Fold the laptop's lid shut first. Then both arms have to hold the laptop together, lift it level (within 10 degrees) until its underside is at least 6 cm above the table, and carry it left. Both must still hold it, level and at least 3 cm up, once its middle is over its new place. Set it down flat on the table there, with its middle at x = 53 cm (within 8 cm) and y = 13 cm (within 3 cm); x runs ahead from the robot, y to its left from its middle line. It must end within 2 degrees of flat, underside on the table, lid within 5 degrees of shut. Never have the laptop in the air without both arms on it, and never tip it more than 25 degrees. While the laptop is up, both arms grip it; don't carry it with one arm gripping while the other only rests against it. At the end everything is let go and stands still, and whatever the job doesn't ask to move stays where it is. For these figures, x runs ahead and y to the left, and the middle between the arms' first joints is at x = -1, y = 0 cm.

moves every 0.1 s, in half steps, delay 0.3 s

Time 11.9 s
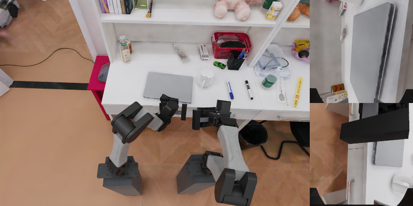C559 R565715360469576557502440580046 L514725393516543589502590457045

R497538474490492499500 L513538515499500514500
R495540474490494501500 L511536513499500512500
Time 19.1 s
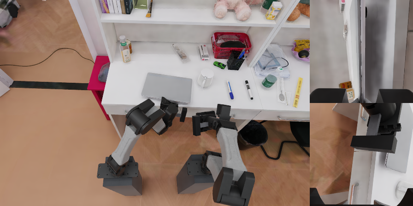C559 R564721357464576554494440580046 L513731397511531594493595469009

R473528495511482507500 L491500451
R475538494511482507500 L491500451499502494491
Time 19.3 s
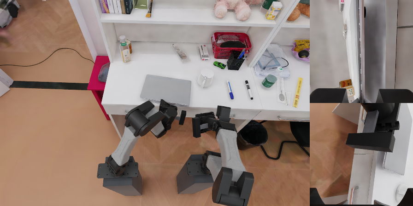C559 R563722357461574555492438578046 L512731393511531594492595470009

R477546494509484507500 L491502451497502494491
R481542490503488506500 L495504466497502494491
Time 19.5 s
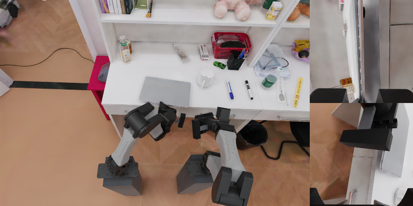C559 R562723357458572555491436576046 L510731389511531595492595470009

R485542489501490506500 L500518484499500494491
R489538495500492504500 L504530496499500494491
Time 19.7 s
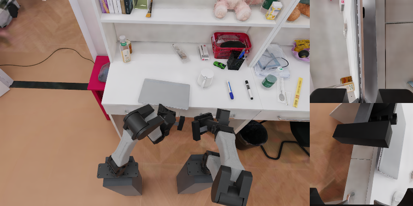C559 R561725358455569557489432573046 L509730384511531595491595470008

R491542493498494504500 L506544497
R491534489498494504500 L506556495490504501492
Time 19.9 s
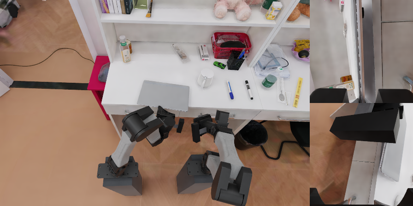C559 R560728358453568557488432572046 L508730382511530595492595471008

R491530489 L506560495490506503492
R491528491 L506558497490506501492
